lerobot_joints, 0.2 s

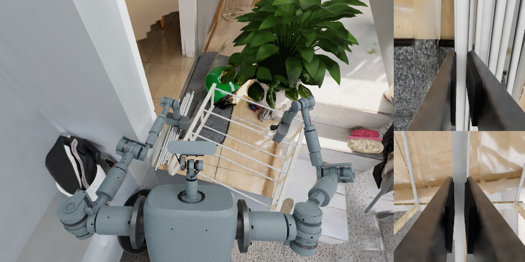R joints 2 49 69 -92 54 122 -45, 520 -451 233, 0 1 -100, 91 -41 -1, 7. L joints -30 102 105 13 -9 -87 -2, 655 134 57, 1 3 -100, 24 97 4, 8. Camera -128 -29 1364, 52 2 -86, 4 -100 -1
{"right_j1.pos": 2.2, "right_j2.pos": 49.2, "right_j3.pos": 69.4, "right_j4.pos": -92.4, "right_j5.pos": 54.2, "right_j6.pos": 122.4, "right_j7.pos": -44.6, "right_grip.pos": 8, "left_j1.pos": -29.8, "left_j2.pos": 102.1, "left_j3.pos": 104.7, "left_j4.pos": 13.2, "left_j5.pos": -8.7, "left_j6.pos": -87.2, "left_j7.pos": -1.5, "left_grip.pos": 9}

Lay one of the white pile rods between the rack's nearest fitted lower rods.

{"right_j1.pos": 2.2, "right_j2.pos": 49.2, "right_j3.pos": 69.4, "right_j4.pos": -92.4, "right_j5.pos": 54.2, "right_j6.pos": 122.4, "right_j7.pos": -44.6, "right_grip.pos": 0, "left_j1.pos": -30.3, "left_j2.pos": 102.1, "left_j3.pos": 104.8, "left_j4.pos": 13.0, "left_j5.pos": -8.4, "left_j6.pos": -87.7, "left_j7.pos": -1.7, "left_grip.pos": 0}
